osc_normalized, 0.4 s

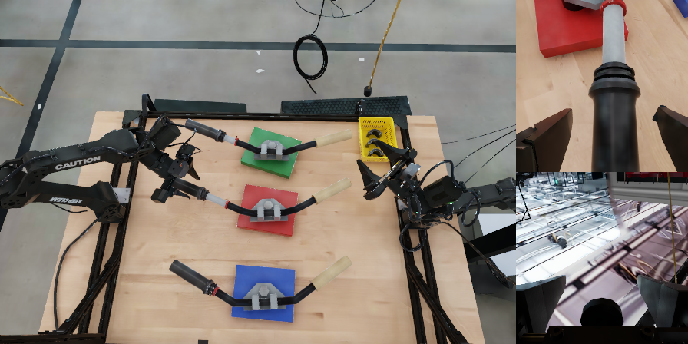R 107 -276 245, 69 69 22, -72 69 8, 80. L 54 206 123, -24 -59 -77, -93 37 1, 57. Camera -303 -1 1036, 41 2 -91, 2 -100 -1

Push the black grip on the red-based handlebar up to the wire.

[0.000, 0.000, 0.000, 0.000, 0.000, 0.000, -1.00, -0.001, 0.002, -0.044, 0.000, 0.000, 0.000, -0.41]
